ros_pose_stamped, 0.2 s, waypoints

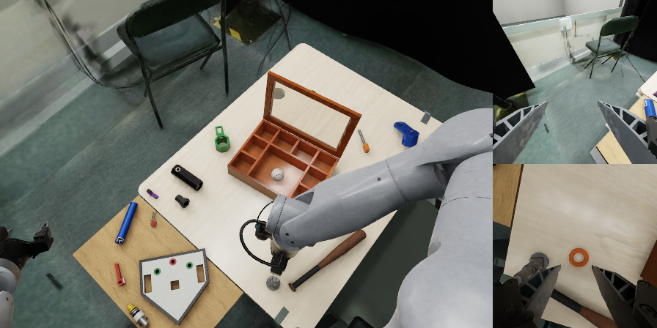R 230 -198 36, 0 0 -100, 65 -76 0, 48. L 554 313 114, 77 -18 -61, -25 -97 -4, 78. Camera 91 -19 902, 41 -23 -88, -48 -88 0
right_pose: {position: {x: 0.2297, y: -0.1979, z: 0.0356}, orientation: {x: 0.939, y: 0.344, z: 0.000, w: 0.000}}
right_gripper: {position: 0.0475}
left_pose: {position: {x: 0.5540, y: 0.3134, z: 0.1138}, orientation: {x: 0.888, y: -0.122, z: 0.441, w: 0.041}}
left_gripper: {position: 0.0784}

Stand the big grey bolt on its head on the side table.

right_pose: {position: {x: 0.2055, y: -0.1709, z: 0.0982}, orientation: {x: 0.910, y: 0.415, z: 0.009, w: 0.002}}
right_gripper: {position: 0.0484}
